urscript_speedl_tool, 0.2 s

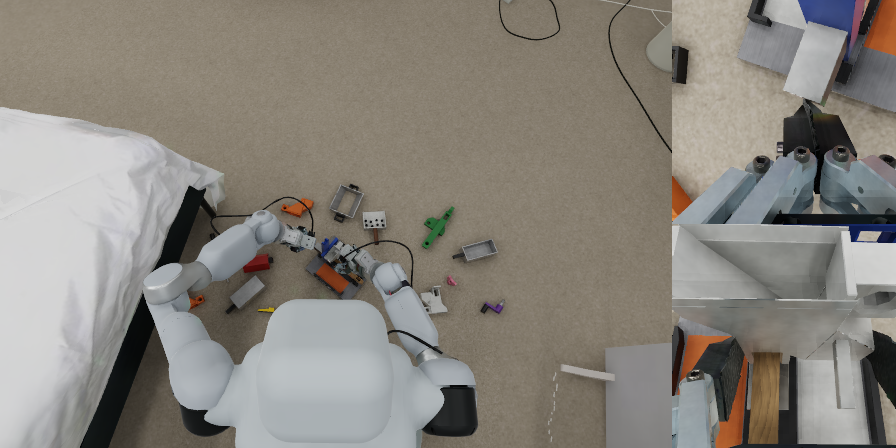R 3 1424 400, -56 69 46, 63 0 77, 69. L -79 1424 436, 49 87 8, -31 26 -92, 0. Camera 1495, 0 94 34, 100 0 0

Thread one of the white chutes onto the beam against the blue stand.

speedl(in_tool([0.002, 0.002, 0.003, 0.00, 0.00, 0.00]), a=5) # right
rq_move(114) # right
speedl(in_tool([0.000, 0.000, 0.000, 0.00, 0.00, 0.00]), a=5) # left
rq_move(254) # left
